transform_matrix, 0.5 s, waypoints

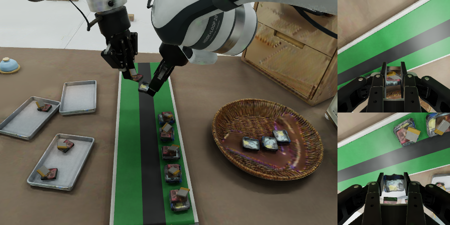R 570 4 113, 14 40 -91, -95 31 -1, 36. L 602 72 138, -10 -22 -97, 91 -41 0, 25. Camera 6 -17 516, 75 -3 -66, -1 -100 3
right matrix: -0.274 -0.952 0.138 0.570 -0.865 0.307 0.397 0.004 -0.420 -0.011 -0.907 0.113; gripper: 0.036
left matrix: 0.398 0.912 -0.099 0.602 0.884 -0.410 -0.224 0.072 -0.245 0.002 -0.969 0.138; gripper: 0.025

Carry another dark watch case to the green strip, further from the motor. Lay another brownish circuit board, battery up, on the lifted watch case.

right matrix: -0.277 -0.952 0.131 0.572 -0.865 0.306 0.398 0.007 -0.419 -0.003 -0.908 0.113; gripper: 0.000
left matrix: 0.286 0.956 -0.067 0.590 0.928 -0.294 -0.227 0.062 -0.237 0.003 -0.972 0.142; gripper: 0.000
